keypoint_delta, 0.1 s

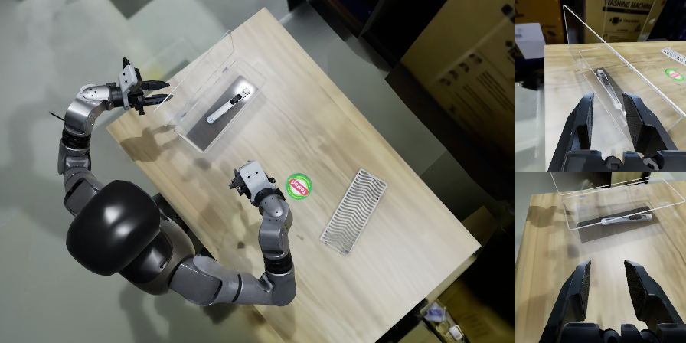R -32 892 149, -45 55 70, 85 1 53, 34. L -222 872 342, 90 35 26, 33 -15 -93, 29. Camera 1027, 0 99 16, 100 0 0

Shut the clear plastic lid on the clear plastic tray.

R500500500496500498503500503 L523499481498502497503502489
